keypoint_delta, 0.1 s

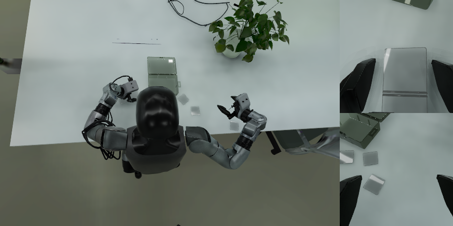R 382 731 262, -45 59 67, 84 3 54, 82. L -52 908 343, 58 78 21, 34 0 -94, 64. Camera 926, 15 95 26, 99 -16 0

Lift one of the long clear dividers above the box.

L500507499499500502502502494
